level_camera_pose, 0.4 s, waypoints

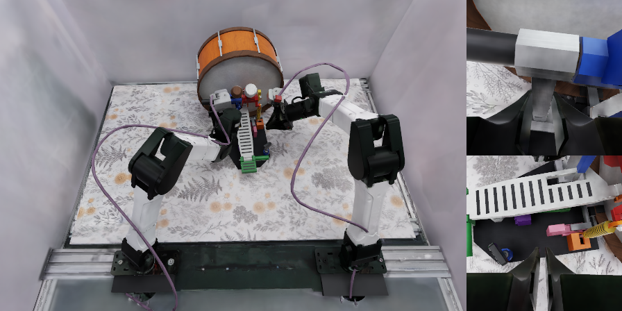R 109 749 568, -87 49 8, 5 -9 100, 5. L -66 765 634, -22 22 95, 97 -4 23, 21. Camera 853, -2 86 51, 100 2 0
R527687392413549508505491600005 L484691408478522595597496523021

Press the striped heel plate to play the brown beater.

L485694408492528596600503507036
